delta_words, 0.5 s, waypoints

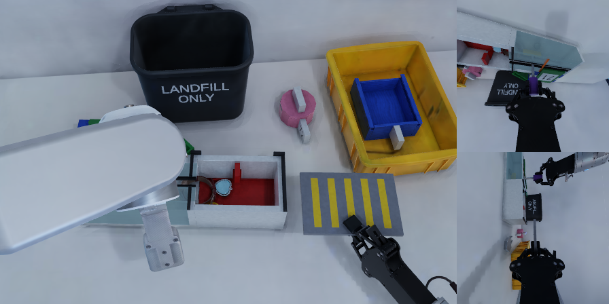R 171 639 259, -56 -1 83, 0 -100 -1, 6. L -113 610 348, -13 87 48, -97 0 -25, 22. Camera 744, 0 86 51, 100 0 0

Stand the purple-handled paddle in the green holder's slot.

R right 0 close 6 L left 2 up 23 near 2 tipaway 1 cw 5 close 22
